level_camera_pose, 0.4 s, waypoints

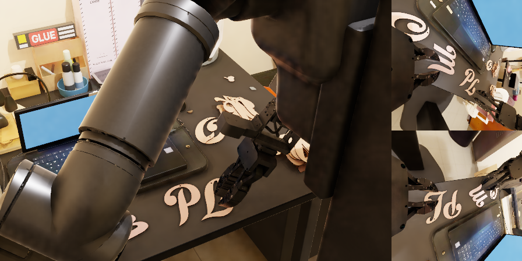R 63 796 790, -52 85 -10, -21 -1 98, 26. L -184 805 676, 34 74 58, 86 0 -50, 31. Camera 838, 0 61 79, 100 0 0
R516699447448585490479499598026 L454701419534574558586500450031

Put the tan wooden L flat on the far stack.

R515701444448585488477500597027 L454701419534574558587500450030
